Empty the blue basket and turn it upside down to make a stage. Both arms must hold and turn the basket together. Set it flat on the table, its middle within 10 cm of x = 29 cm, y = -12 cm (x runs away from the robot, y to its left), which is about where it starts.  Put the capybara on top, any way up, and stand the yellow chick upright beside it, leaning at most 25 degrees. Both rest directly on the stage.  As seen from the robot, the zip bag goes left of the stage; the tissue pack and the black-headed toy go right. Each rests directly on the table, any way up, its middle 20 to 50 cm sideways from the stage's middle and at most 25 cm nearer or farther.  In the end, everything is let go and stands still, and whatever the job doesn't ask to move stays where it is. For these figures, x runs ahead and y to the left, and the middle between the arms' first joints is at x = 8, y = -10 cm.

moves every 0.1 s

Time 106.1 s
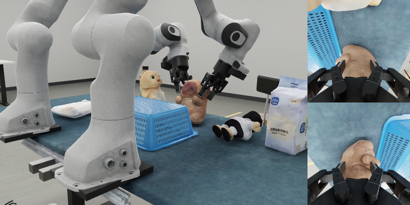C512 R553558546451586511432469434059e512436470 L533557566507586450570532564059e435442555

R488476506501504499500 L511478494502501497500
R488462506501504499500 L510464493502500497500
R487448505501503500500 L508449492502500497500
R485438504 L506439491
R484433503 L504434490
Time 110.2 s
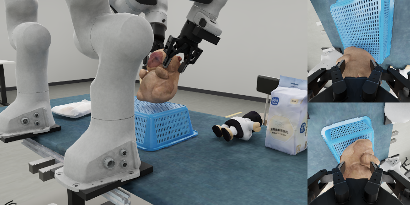C512 R516524499454587517421469447059e460419420 L500525521495587451579533552059e399417521

R479514496504503500500 L499512480499499493500
R481513498504502500500 L500510482499499493500
R482512499504502500500 L501508483499499493500
R484509500505502500500 L503506485499499493500
R485510501505502500500 L503506486499499493500
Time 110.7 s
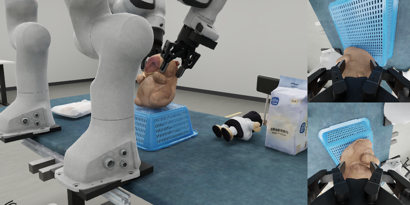C512 R514528496455588517420469448059e459419418 L498529519495587451579533551059e399417520

R485511502505501500500 L504506486499499493500
R485511503505501501500 L504506487499499493500
R486509504505501501500 L505505488499499493500
R486507504505501501500 L505503489499499494500
R487506505505501501500 L505501489499499494500
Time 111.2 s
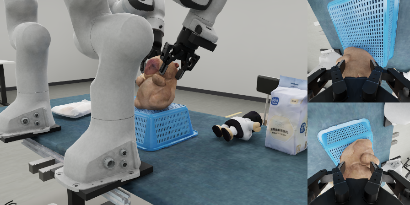C512 R514529495455588517420469449059e458419418 L498531518496587451579533552059e399417520

R487506505505501501500 L505501489499499494500
R487506505505501501500 L505501489499499494500
R487506505505501501500 L505501489499499494500
R487506505505501501500 L505501489499499494500
R487506505505501501500 L505501489499499494500
R487506504505501501500 L504501491499499494500
R488506504505501501500 L502501493499499494500
R490506501505501501500 L497501498499499494500
R492506499505501501500 L492500503499499494500
R496505496505501501500 L489495511499499494500
R500505493505501501500 L487490519499499494500
R505501490505501501500 L487484528501498494500
R510498487504501501500 L487480534502498495500
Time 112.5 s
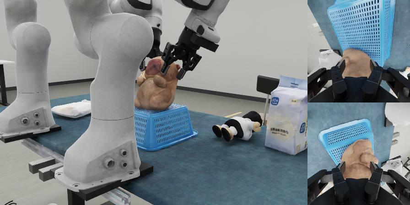C512 R516529494455587519420470448059e459419418 L497528524499587451579530553059e397417520

R514492486503500499500 L490483540508498496505
R518487486502499498500 L493487544512498497505
R520482487501497496500 L498491545515498498507
R522480487500496494500 L502494546518496498500
R521480487499494491508 L506496548519495497508
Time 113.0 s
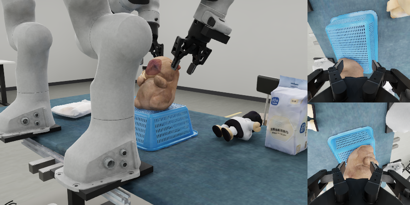C512 R524524490460590517419474447060e458419418 L496525540500594466578521558069e394417518

R520481487498493489508 L507497548520494497500
R518482488498492488510 L507498547520494497507
R516482488498491487500 L508498547520494497500
R516483488498491487506 L508499547520495497507
R516483488497491486500 L509499547520495497500
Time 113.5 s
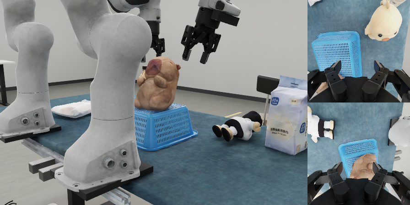C512 R534516486473596509422484440073e455420417 L498523559502600491575504566079e395417519

R517484488497491486506 L509501547519495497506
R517484488498491486500 L510503546518495497500
R517486489498491486507 L508508543514496498500
R516488490499492487500 L505512537509498498500
R512492493500494489500 L504513529506499498500
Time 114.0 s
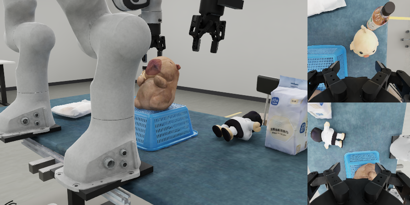C512 R541510482489599501426492433082e451422416 L499524575501599511572491569084e397417521

R509495495501495492500 L502514523503499497500
R506498496501496493500 L502513518502499497500
R505499497501496494500 L501512515
R504500498501497495500 L500511513
R503500499502497496500 L500510512
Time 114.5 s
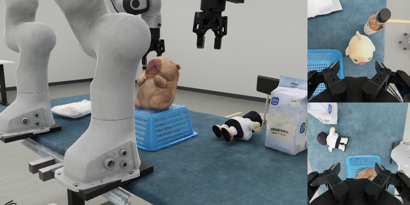C512 R544507481495600499428495431082e449422415 L499527582501599513571490570084e400418524

R502501499502497496500 L500508510
R503501499502497496500 L500508510
R502501499502498496500 L500508510
R502501499502498496500 L500508510
R501502499502498497500 L501507508
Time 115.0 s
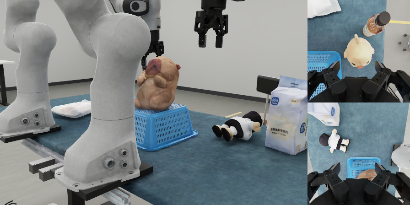C512 R545506481498600498429497430082e449423415 L498529584501599513570490571084e401418526

R501502499502498497500 L501505506500502497500
R500503500503498498500 L501504504500502497500
R500503500503498498500 L502503503500502498500
R499503500503498498500 L502502503500502498500
R499503500503499498500 L502502503500502498500
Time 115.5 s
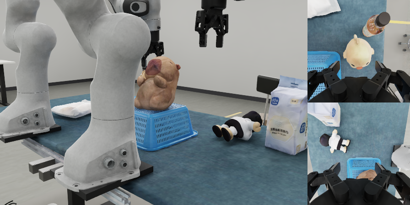C512 R546506480498600498429497429082e449423415 L498530585502599513570490571084e401418527

R499503500503499498500 L501502502500502498500
R499503500503499498500 L500503502500502498500
R499504500503499498500 L500503502500502498500
R499504500503499498500 L500503502500502498500
R499504500502499498500 L500503502500502498500
R499504500502499498500 L500503502500502498500
R498504500502499498500 L500503502500502498500
R498504501503499499500 L500502500
R499504500503499499500 L499502498
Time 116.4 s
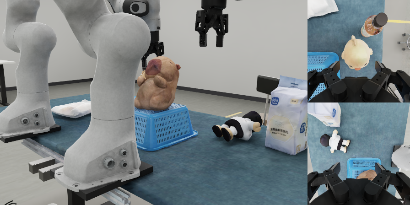C512 R546506480499600498430497429082e449423415 L498530587503599513571489570084e402418527

R499504500503499499500 L499501496
R499504500503499499500 L499501495
R498504501503499499500 L499500495
R498504501503499499500 L500500496
R498504501503499499500 L500500496
R498504500 L500500496
R498504500 L500500496
R497504500 L500500496
R497504500 L499500496
R497504500 L499500496
R497504500 L499499497
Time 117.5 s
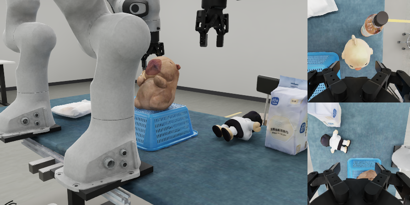C512 R546506480499600498430498429082e448423415 L498531586503599513571488569084e402418527

R497504500 L499499498
R497505500 L499499498
R497505500 L499499498
R497503500 L499499498
R498502501 L499498498
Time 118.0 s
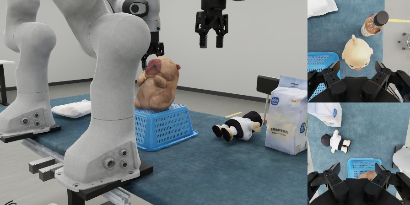C512 R546507480500600499430499428082e447423414 L498531586503599513571488569084e402418527

R498501502 L499498498
R498501502 L499498499
R498502502 L499498499
R498502502 L499502500
R498502502 L499505500499499499500
R498502502 L499514501498498499500
R498501502 L500522503497498499500
R498501502 L502529503497498499500
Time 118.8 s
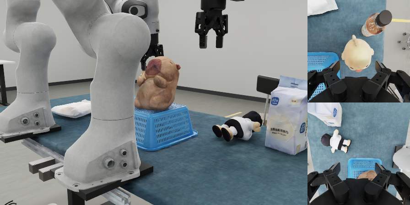C512 R546507480500600500430500428082e447423414 L498534586504599512571488570084e402418529

L503532504497498499500
L503529503
L503524504
L503515504
L502509504
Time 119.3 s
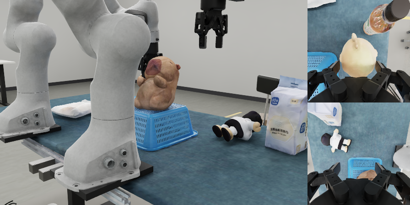C512 R545507480500600500430500428082e447423414 L498543587505599509570490571084e406420534

L502504504
L502501504
L501500504
L501500504
L501500504501499501460
L501500504501499501460
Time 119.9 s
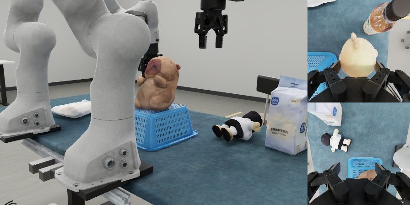C512 R545507480500600500430500428082e447423414 L498544587505599509570490571077e407420534

L501500504501499501460
L501500504501499501460
L501500504501499501460
L501500504501499501460
L501501503
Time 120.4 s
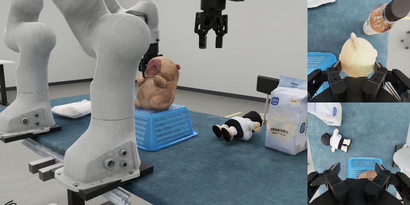C512 R545507480500600500430500428082e447423414 L499544587505599510570490571073e407420534

L501501503
L501501502
hold
L501494501
L500488501
L500471501
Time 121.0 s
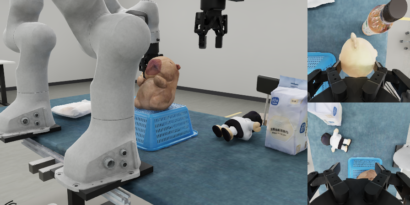C512 R545507481499600500430500428082e447423414 L499543588505599510569489571073e406420534

L499455500
L497438498
L496427495
L495425493
L494428491
